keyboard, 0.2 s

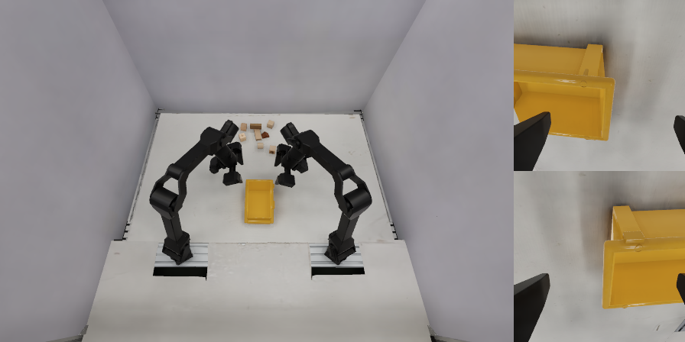R 87 855 461, -42 90 -8, -1 -9 -100, 86. L -61 845 463, 41 91 -8, 1 8 100, 86. Camera 987, 0 87 48, 100 -1 0

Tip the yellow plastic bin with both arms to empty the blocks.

esc
